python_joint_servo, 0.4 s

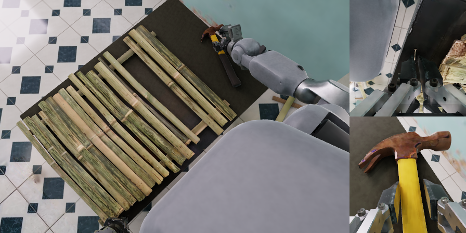R joints -68 46 24 70 60 -22 14, 472 -580 15, 59 -25 -76, -38 -92 0, 33. L joints 96 -68 -28 -113 -128 -19 -69, 176 209 10, 8 -25 -96, 95 30 0, 7. Camera 103 25 1127, 21 -19 -96, -68 -73 0
right.servo_j([-1.180, 0.804, 0.416, 1.225, 1.040, -0.392, 0.245])
right.gripper.move(0.033)
left.servo_j([1.673, -1.186, -0.492, -1.980, -2.230, -0.340, -1.203])
left.gripper.move(0.007)

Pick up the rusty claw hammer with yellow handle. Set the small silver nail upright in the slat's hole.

right.servo_j([-1.179, 0.805, 0.414, 1.225, 1.040, -0.392, 0.247])
right.gripper.move(0.000)
left.servo_j([1.678, -1.186, -0.492, -1.978, -2.224, -0.340, -1.197])
left.gripper.move(0.000)
